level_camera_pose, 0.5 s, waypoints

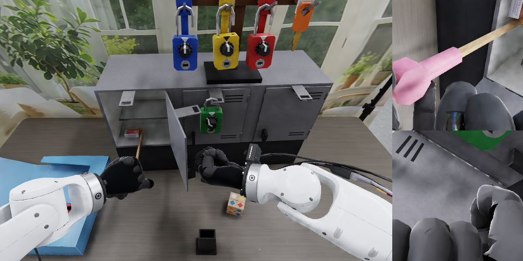R 26 458 397, -16 21 97, 99 0 16, 0, tips -18 -150 191, -13 -144 183, -16 -120 109, -5 -119 103, 9 -115 89. L -171 531 340, -27 91 31, 72 -3 70, 28, tips -34 153 179, -20 180 176, -9 140 101, 4 137 77, 16 137 66. Camera 697, 0 69 73, 100 0 0
R507615349484521597599500516000t500500500i500500500m500500500r500500500l500500500 L457633335473591531572497570028t500500500i500500500m500500500r500500500l500500500

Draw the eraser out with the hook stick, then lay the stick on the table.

R506615349484521597599500516000 L458633332474591531571497570000t499500500
